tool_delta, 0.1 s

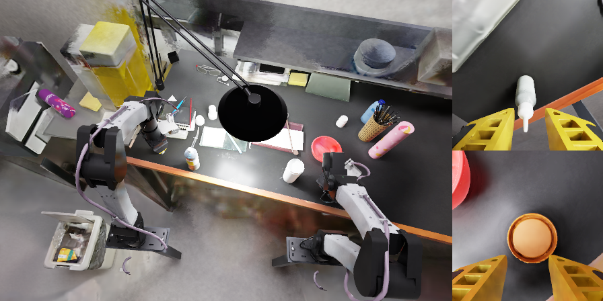R 392 855 297, 40 87 29, 59 0 -81, 39. L -265 847 458, -1 100 -4, 67 -3 -75, 28. Camera 908, 0 89 46, 100 0 0

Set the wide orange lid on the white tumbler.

R500501501500500500520 L525501453505511496506
